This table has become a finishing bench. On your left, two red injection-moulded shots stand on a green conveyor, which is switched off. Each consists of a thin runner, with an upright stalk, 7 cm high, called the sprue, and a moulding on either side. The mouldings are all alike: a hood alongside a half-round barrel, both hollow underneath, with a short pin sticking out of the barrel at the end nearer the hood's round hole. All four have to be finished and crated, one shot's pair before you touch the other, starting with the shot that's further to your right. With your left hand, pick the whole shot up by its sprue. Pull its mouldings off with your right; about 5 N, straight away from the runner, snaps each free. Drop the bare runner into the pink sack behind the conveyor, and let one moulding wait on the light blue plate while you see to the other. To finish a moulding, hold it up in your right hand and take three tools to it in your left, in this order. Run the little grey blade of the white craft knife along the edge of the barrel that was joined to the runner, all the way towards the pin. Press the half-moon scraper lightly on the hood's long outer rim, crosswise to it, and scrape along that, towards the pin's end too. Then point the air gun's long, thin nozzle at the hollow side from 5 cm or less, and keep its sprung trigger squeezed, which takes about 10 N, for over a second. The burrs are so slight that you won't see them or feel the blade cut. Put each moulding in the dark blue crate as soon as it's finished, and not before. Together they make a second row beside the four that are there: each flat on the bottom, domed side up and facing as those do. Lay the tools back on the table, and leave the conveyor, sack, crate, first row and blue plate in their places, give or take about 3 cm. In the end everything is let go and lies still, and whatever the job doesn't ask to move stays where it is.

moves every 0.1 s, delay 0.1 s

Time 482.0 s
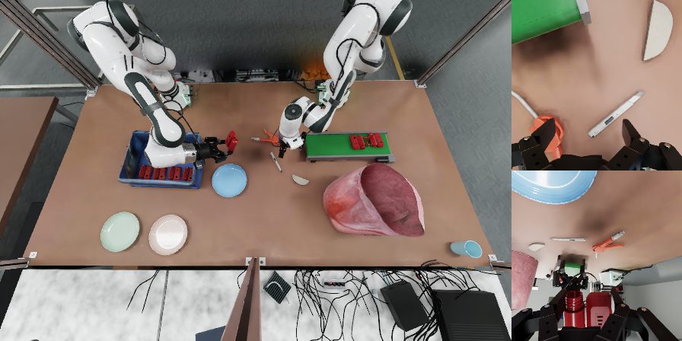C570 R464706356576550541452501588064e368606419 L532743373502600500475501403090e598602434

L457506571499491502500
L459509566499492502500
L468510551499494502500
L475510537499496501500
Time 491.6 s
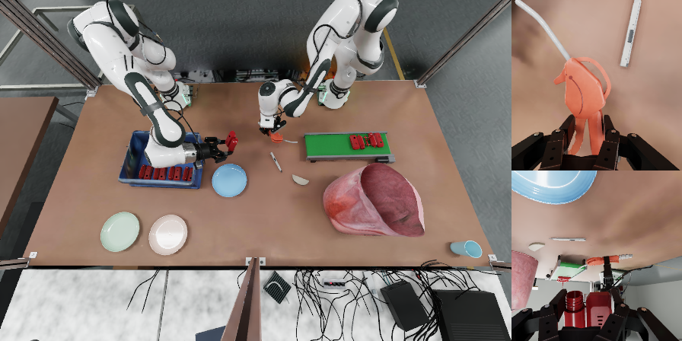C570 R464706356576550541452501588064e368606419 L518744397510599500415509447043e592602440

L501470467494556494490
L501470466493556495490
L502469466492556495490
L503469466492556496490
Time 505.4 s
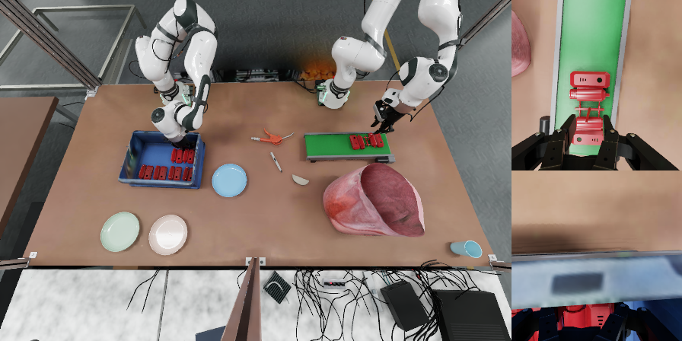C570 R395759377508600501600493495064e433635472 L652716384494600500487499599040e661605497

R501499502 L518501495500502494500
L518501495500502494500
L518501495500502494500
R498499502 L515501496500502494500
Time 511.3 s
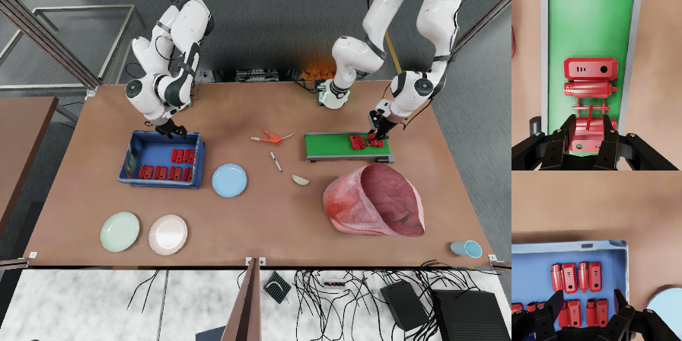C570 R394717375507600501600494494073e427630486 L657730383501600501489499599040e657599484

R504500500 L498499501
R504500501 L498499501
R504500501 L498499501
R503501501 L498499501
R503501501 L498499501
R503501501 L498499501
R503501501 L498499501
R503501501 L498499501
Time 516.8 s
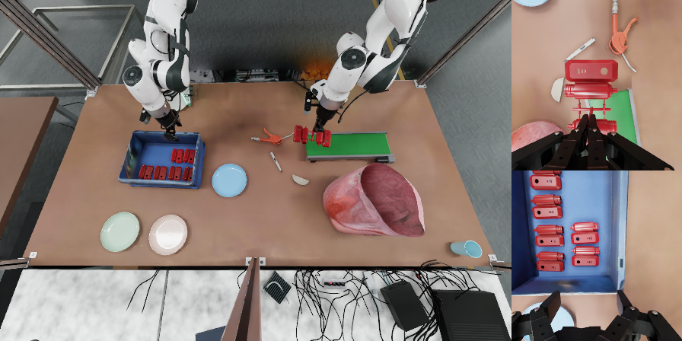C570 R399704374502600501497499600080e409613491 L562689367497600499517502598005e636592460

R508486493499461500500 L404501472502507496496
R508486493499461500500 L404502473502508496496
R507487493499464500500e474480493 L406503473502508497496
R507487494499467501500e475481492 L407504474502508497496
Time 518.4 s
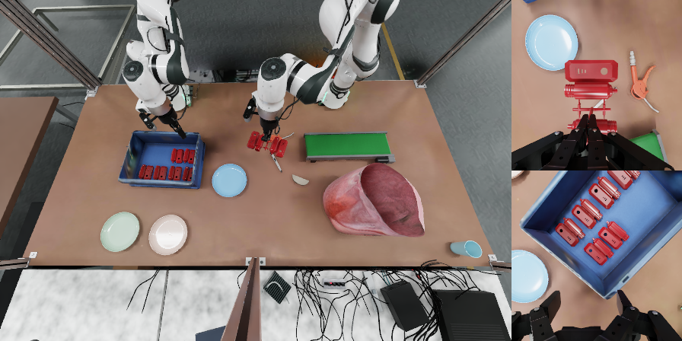C570 R403699371501600499434501575080e397604490 L509686354500600500531500595005e590601443

L498501499
L500498500
L501497501
L502498501
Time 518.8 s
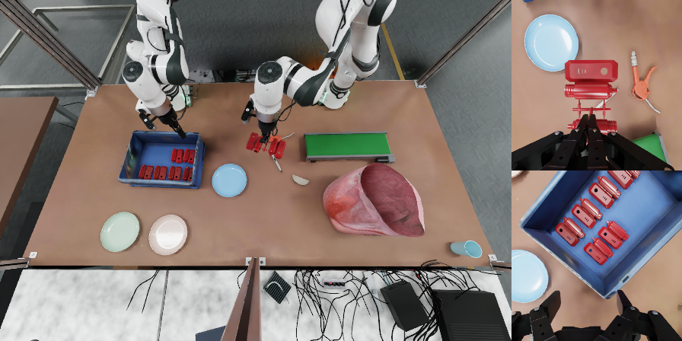C570 R403699371501600499434501575080e397604490 L508687354500600500532500595005e589602442

L502499502
L502499502
L501499502
L501499502
L501499502
L501499502
L501499502
L501499502
L501499502
L501499502
L501499502
L501500502
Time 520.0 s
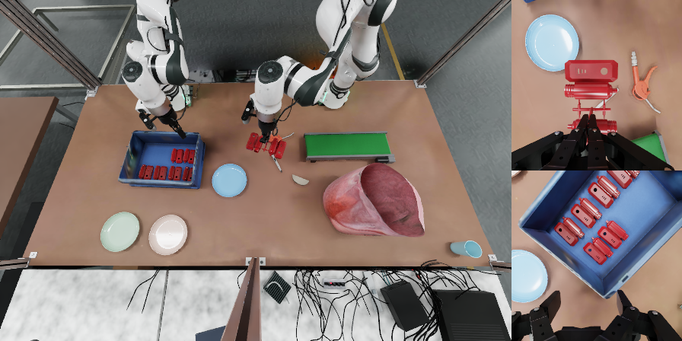C570 R403699371501600500434501575080e397604489 L508687354500600500531500595005e589602442

L501500502
L501501502
L501501502
hold
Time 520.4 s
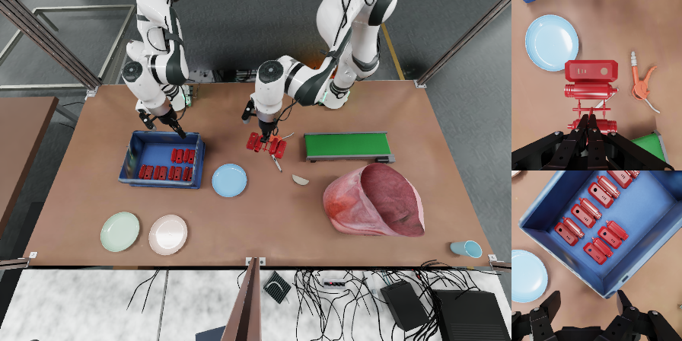C570 R403699371501600500434501575080e397604490 L508686354500600500531500595005e589602442

hold
hold
hold
hold
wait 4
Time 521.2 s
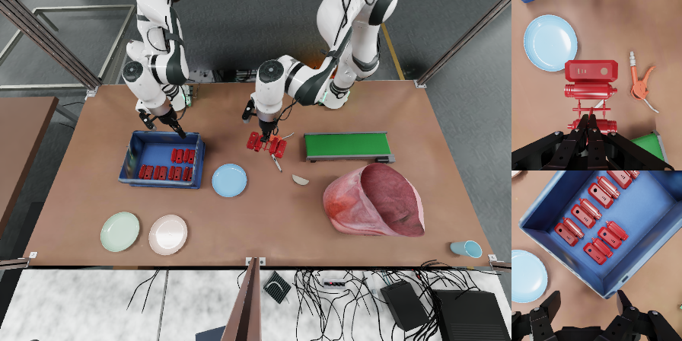C570 R403699371501600500434501575080e397604490 L508686354500600501532499595005e589602443

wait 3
R504498500500500499500e498498498
R514492498501498497500e493495496
R529482495501495493500e485490492
R547469491501492489500e475483486
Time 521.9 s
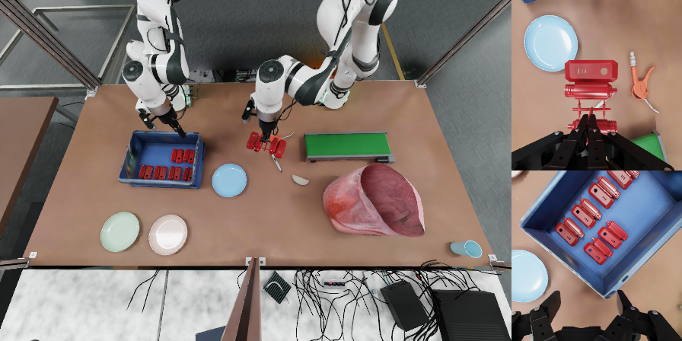C570 R404697371501600500433501575080e397603490 L508686354500600500532500595005e589602443

R563456488502490484500e462476477
R576446486504488479500e450469465
R582439484507487475500e442465449
R581435480510486473500e438465433
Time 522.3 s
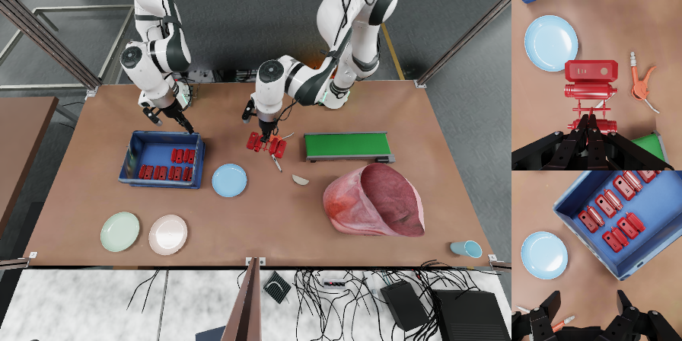C570 R422681368513599498426511566080e390600487 L508686354500600500532500595005e589602443

R577435475513486473500e438468417
R571438469515487474500e443475404
R564446462516487477500e451484393
R557459456517488480500e462496385
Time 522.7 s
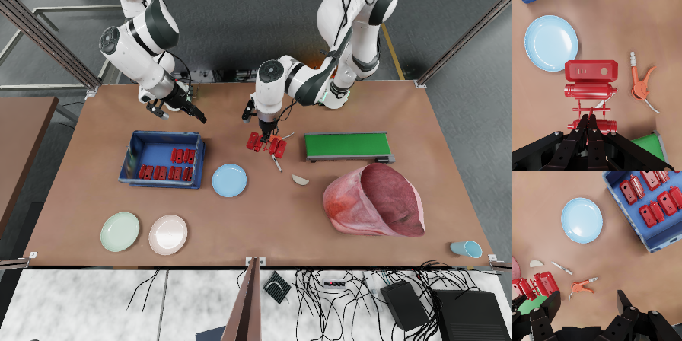C570 R443657364536593508421526556080e377594472 L508686354500600500532500595005e589602443

R552475450518489484500e476508380
R549494446518490489500e492521379
R549514444517491494500e509533381
R550532445516491498500e524544387
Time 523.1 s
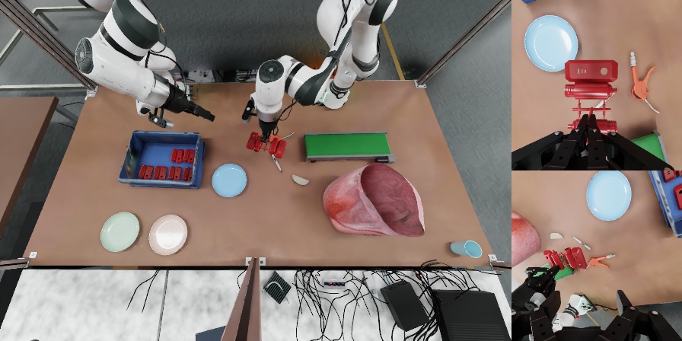C570 R453646355547585522420531551080e370594449 L508686354500600500532500595005e589602443

R552548450514492502500e536554396
R553562457513492506500e547562408
R555572467510492510500e555568420
R555578476508492512500e561572434
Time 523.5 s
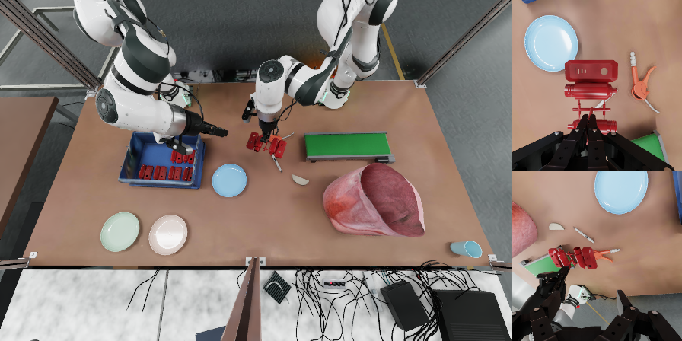C570 R467655343544581538415524547080e379606423 L508686354500600500532500595005e589602443

R554581486505491514500e562574447
R551581494503491515500e561573458
R547578501501491516500e557571468
R542573505500492515500e552566477
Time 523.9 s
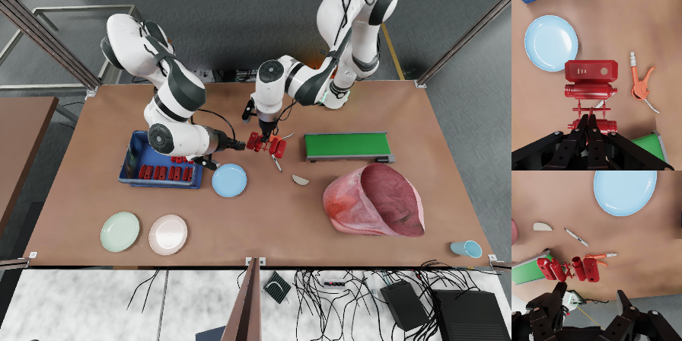C570 R480671342531584545409512540080e393621411 L508686354500600500532500595005e589602443

R536566507499493514500e545560483
R529558506498494512500e537551489
R521549504498496509500e527540492
R514539501499498506500e519529494
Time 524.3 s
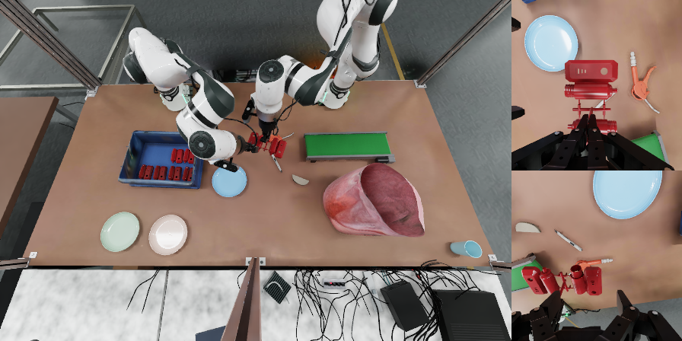C570 R488682345520587545406504533080e402631408 L508686354500600500532500595005e589602443

R509533500500499505500
R507529501500500504500
R509529502501500504500
R510530503501500503500e510517497
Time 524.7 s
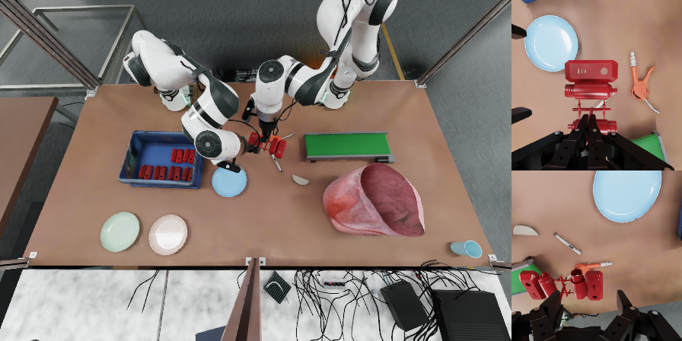C570 R487682344519588544406503533080e404634408 L508686354500600500532500595005e589602443

R511530504501499503500
R510528503501500503500
R509522501
R506512498
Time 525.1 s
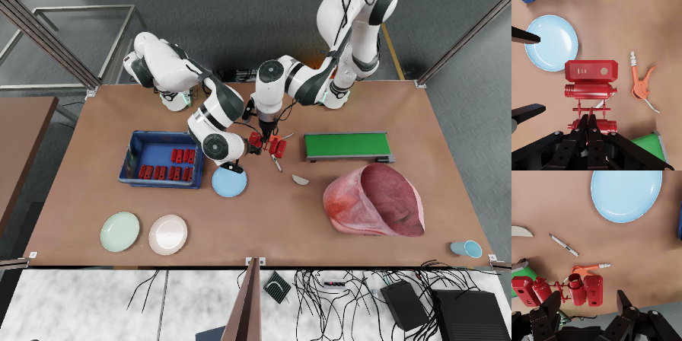C570 R489688345515588546405500532080e405636407 L508686354500600500532500595005e589602443

R503503496
R501496497
R500494498
R500495500
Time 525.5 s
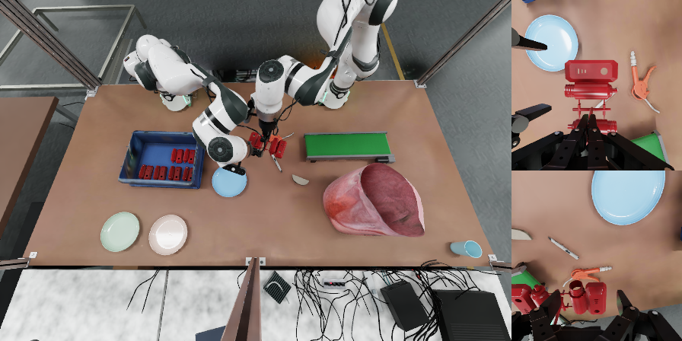C570 R490691344515588544405500533080e406639407 L508686354500600500532500595005e589602443

R500497502
R500498502
R500499503
R500499503
R499499502
